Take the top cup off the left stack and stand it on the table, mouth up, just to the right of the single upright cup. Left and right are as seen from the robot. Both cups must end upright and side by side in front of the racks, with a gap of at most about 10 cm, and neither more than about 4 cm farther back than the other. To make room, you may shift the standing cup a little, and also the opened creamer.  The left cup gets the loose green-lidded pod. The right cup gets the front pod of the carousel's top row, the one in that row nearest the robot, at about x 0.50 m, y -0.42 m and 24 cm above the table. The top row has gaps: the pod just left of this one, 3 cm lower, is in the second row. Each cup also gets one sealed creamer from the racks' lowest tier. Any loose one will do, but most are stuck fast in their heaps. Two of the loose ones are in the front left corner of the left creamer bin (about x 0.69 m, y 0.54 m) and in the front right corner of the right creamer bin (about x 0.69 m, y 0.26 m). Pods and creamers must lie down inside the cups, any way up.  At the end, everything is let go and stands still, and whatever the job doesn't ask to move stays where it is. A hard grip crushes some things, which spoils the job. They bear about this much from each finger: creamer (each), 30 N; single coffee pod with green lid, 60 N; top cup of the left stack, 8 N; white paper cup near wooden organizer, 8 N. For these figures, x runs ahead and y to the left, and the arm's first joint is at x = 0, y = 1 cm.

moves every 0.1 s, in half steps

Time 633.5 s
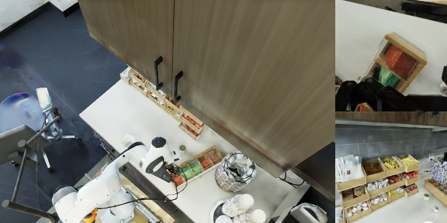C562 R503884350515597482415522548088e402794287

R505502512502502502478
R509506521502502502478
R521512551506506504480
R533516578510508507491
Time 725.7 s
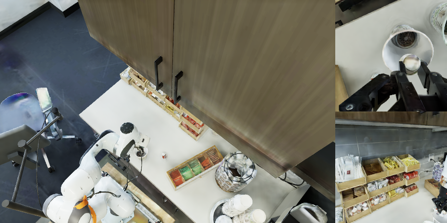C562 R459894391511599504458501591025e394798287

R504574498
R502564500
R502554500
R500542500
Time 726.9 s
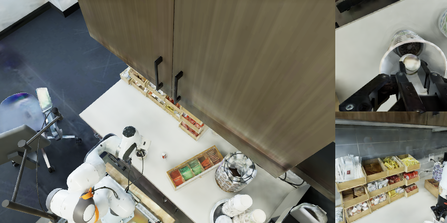C562 R459906391510599504458501591025e398794293

R502508498
R500508498
R500506498
hold
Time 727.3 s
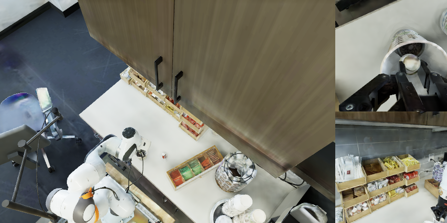C562 R459907391511599505458501591025e398794293

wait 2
R496498500
R496498500
R496498500
R496498500
hold
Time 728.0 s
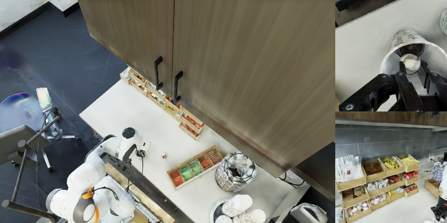C562 R459908391511599505458500591025e398794293

hold
hold
hold
hold
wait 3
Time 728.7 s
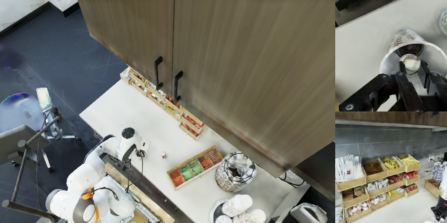C562 R459907391512599505458500591025e398794292

R500500498500500502511
R500500498500500502511
R500498498500500502509
hold
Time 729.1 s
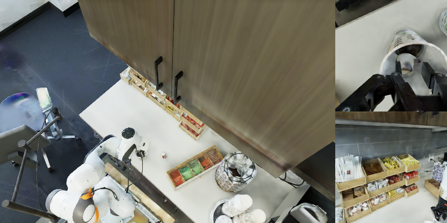C562 R459907391512599505458500591036e398794292

hold
hold
hold
hold
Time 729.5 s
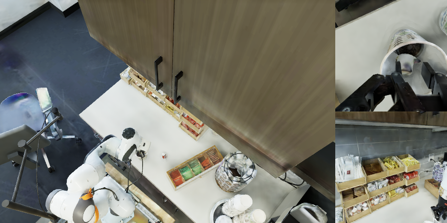C562 R459907391511599506459500591036e398794292

hold
hold
R500488498
R500476500
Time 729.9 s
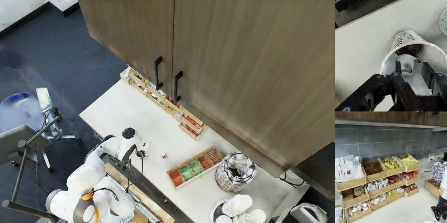C562 R459907390511599505459500591036e398795291

R500446502
R500420504500496498500
R499394512500490498500
R497378514500484496500
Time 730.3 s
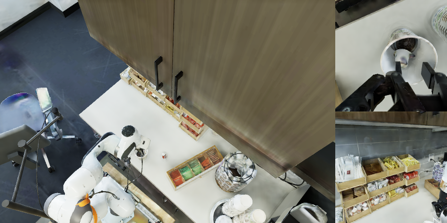C562 R458897391509599506457498590036e395797287

R497380520500476494500
R495386522500470494500
R497408522498472494500
R501424520496476494500
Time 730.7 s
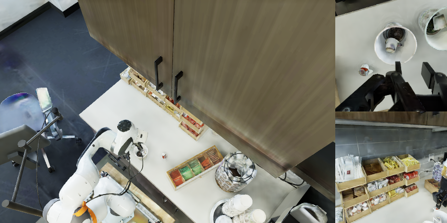C562 R455881394509599510445497583036e394800282

R505444516496480494500
R509456513496484494500
R511468511496488494500
R511474509496490496500
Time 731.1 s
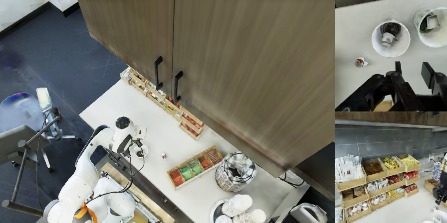C562 R454875396509599511438497579036e395800281

R510480507494492496500
R512482507494494496500
R514486507494496496500
R514490505496498496500
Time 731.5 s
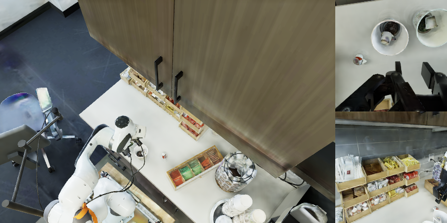C562 R454873396509599511436497577036e396800280

R514494505496500496500
R514496505494500496500
R514496505494500496500
R514496505494500494500
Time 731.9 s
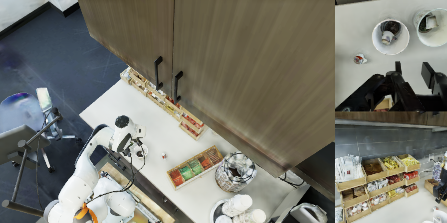C562 R454872396509599511436497576036e396800280

R512498507
R508500505
R504502506
hold
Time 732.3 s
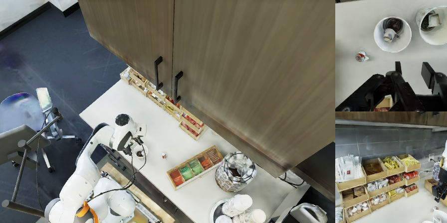C562 R455872397510599509435500576036e397799282

hold
hold
hold
hold
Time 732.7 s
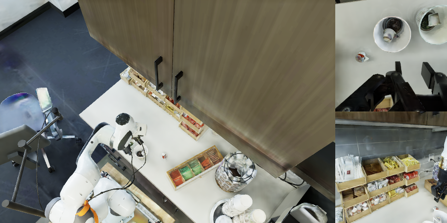C562 R455872397510599508436500577036e397798283

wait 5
R502498496
R502498496
R502498496
hold
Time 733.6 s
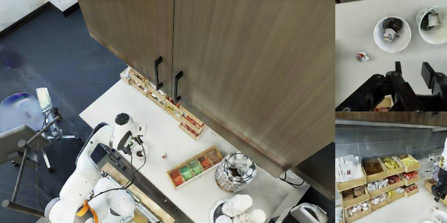C562 R455872397511599509436500577036e397798283

hold
hold
hold
hold
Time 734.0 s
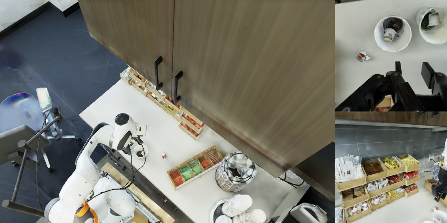C562 R455872397511599509436501577036e397798282

hold
hold
hold
hold
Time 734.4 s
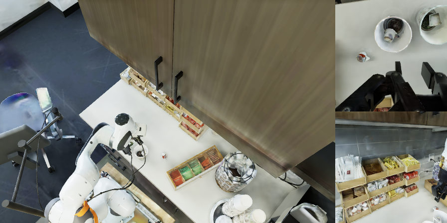C562 R455872397511599508436501577036e397798282

hold
hold
hold
hold
